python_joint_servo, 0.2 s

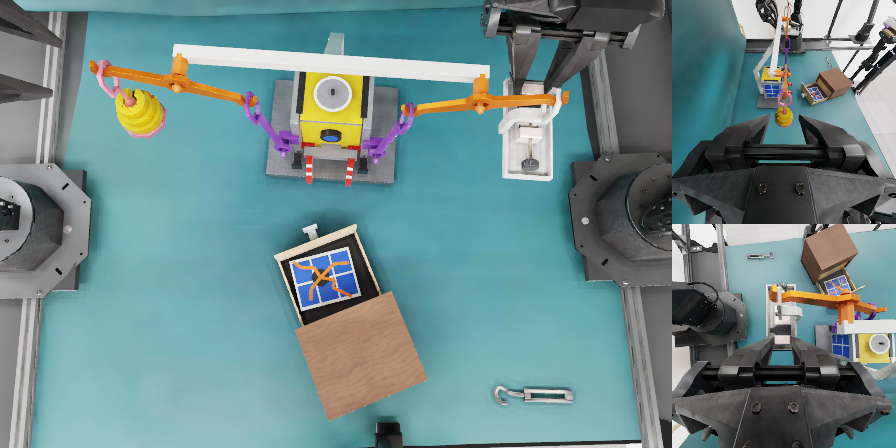R joints -48 -6 15 27 105 -129, 114 -233 238, -59 5 -81, 11 99 -2, 25. L joints 90 -46 43 120 -95 -92, 114 290 308, -6 -86 -51, -100 6 2, 49. Camera -150 0 778, 20 -1 -98, -2 -100 0
right.servo_j([-0.839, -0.108, 0.269, 0.473, 1.835, -2.255])
right.gripper.move(0.025)
left.servo_j([1.569, -0.797, 0.743, 2.097, -1.664, -1.602])
left.gripper.move(0.049)

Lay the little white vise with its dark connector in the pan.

right.gripper.move(0.035)
left.gripper.move(0.050)
